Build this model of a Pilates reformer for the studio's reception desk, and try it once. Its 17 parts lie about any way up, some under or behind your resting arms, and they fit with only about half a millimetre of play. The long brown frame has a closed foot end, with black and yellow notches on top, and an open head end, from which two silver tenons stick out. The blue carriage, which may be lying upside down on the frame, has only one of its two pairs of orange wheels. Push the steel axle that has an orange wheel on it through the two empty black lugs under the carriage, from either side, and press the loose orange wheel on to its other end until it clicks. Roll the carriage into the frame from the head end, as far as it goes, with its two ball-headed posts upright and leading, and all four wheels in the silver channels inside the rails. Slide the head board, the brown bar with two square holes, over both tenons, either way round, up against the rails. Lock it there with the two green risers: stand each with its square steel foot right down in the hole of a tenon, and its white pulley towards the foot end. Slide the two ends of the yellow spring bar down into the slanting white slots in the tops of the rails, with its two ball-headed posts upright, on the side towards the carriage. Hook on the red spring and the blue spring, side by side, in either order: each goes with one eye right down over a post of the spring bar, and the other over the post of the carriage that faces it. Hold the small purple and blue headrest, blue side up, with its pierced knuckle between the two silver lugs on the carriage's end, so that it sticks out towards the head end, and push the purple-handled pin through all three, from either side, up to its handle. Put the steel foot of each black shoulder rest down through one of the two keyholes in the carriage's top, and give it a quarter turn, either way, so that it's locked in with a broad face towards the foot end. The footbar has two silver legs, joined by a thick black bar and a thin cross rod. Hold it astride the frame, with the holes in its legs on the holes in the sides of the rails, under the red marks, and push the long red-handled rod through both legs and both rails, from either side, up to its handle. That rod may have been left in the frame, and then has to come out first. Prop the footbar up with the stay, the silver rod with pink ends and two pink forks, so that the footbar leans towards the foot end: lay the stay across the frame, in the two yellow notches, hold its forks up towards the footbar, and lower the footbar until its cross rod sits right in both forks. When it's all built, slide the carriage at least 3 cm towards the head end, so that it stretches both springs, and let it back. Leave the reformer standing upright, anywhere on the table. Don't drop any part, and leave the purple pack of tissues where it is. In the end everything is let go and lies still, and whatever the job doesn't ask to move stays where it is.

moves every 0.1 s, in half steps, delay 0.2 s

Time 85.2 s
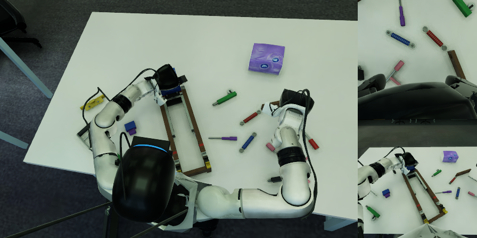C562 R552692343476597508522497598087e543656277 L467714387502597523598493521076e421672335

hold
L500500500502500502490
hold
L502500498
L499500496
L499500494
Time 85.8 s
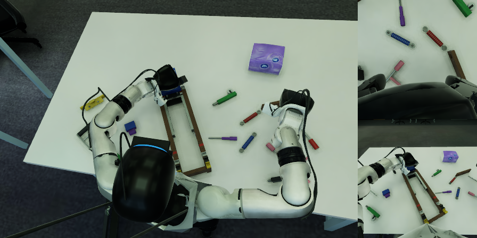C562 R552692343476597508522497598087e543656277 L467714387502597524598493520076e420672334

L501500494
L503500493
L505500493
L504500491
L502500491
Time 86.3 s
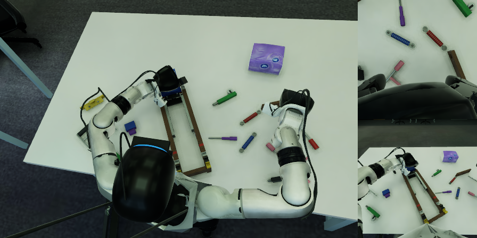C562 R552692343476597508522497598087e543656277 L467714386502597524598493520076e419671334

L502498491
L505498493
L505498493
L504498491
L504498491
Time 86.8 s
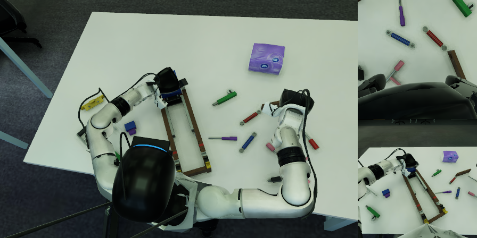C562 R552692343476597508522497598087e543656277 L467714384501597524598494521076e418671334

L504498491
L504498491
L504498491
L504498489
L504498489
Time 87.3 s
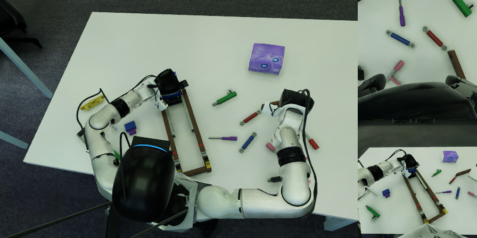C562 R552692343476597508522497598087e543656277 L468714382501597524598493521076e417671333

L504498489
L504498489
L504498489
L504498491
L504498491
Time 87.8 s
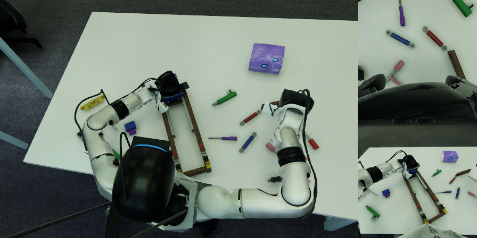C562 R552692343476597508522497598087e543656277 L468714380502597524598493521076e415671333

L502498491
L503496493
L503498493
L504498491
L504498489
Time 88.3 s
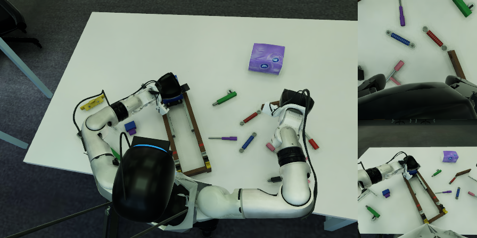C562 R552692343476597508522497598087e543656277 L469714378501597524598493521076e414671332

L504496489
L504496491
L503498495
hold
hold
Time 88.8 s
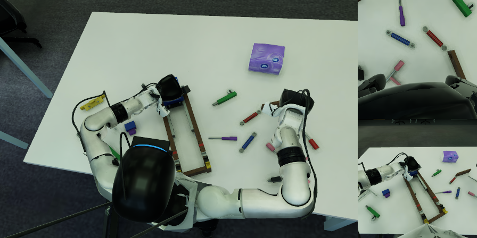C562 R552692343476597508522497598087e543656277 L469714376501597524598494521076e413671332

hold
hold
hold
hold
L503498493502500502490
L505498485
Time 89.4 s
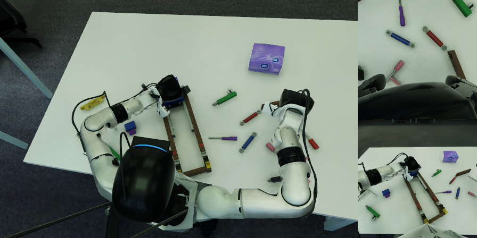C562 R552692343476597508522497598087e543656277 L469714376501597524598494521076e413671332

L509498472
L511498461
L514498455
L513498453
L514498455
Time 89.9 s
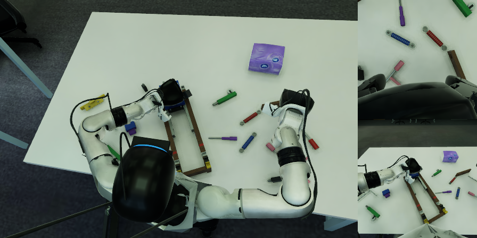C562 R552692343476597508522497598087e543656277 L471714370501597525598494521076e412672331

L514498455
L514498455
L513498453
L513498453
L514498455
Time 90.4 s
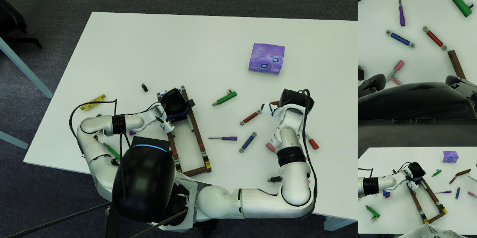C562 R552692343476597508522497598087e543656277 L474714360501597524597494522076e410673330

L510498469
L509498472
L507500474
L509498472
L508498480
